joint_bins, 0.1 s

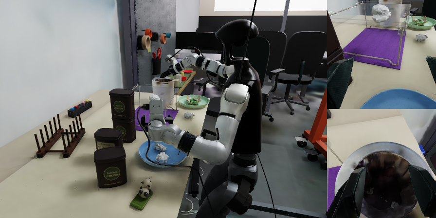R joints -68 -68 29 51 59 44 12, 434 -386 179, 85 -14 -51, -16 -99 0, 51. L joints -17 43 8 -8 -34 18 -68, 286 108 140, 33 -93 -16, -94 -33 0, 85. Camera -10 859 506, 31 -87 -38, -94 -34 0

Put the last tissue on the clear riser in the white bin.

124 127 129 128 127 131 129 153 128 128 128 128 128 128 128 253
